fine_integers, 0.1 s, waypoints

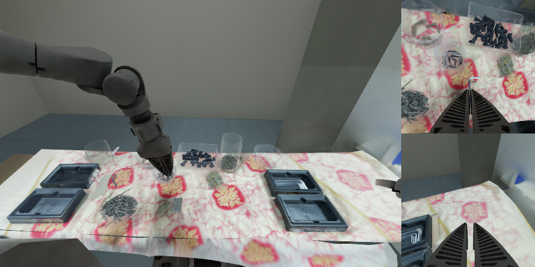R 112 -569 136, 71 -28 -65, -37 -93 0, 12. L 184 137 121, 10 -18 -98, 1 -98 18, 3. Base. Camera -233 26 557, 84 -1 -54, -1 -100 0
11190,-56927,13552,26733,-5143,12331,1249,18407,13740,12065,29552,287,1500,318,0,0,0

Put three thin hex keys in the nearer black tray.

11180,-56993,13564,26741,-5117,12328,1298,16313,5432,12495,29215,-1175,1747,0,-6,4,-7
